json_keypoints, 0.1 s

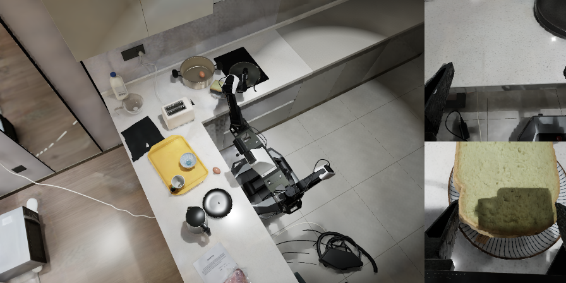R -65 -627 85, 41 -69 -60, -81 -58 11, 83. L 159 332 139, 91 0 -41, -1 -100 -2, 100. Camera 670 590 1865, -21 -42 -88, -89 45 0
{"right": {"points": [-113.7, -544.6, 157.0, -23.5, -597.9, 79.2, -106.6, -656.9, 91.0]}, "left": {"points": [49.5, 332.2, 188.0, 158.5, 272.1, 138.1, 159.6, 391.9, 140.1]}}

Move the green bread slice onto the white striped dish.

{"right": {"points": [-119.5, -544.5, 143.8, -33.7, -603.0, 67.9, -109.8, -655.0, 78.7]}, "left": {"points": [49.5, 332.1, 188.0, 158.6, 271.7, 138.1, 159.6, 392.4, 140.2]}}
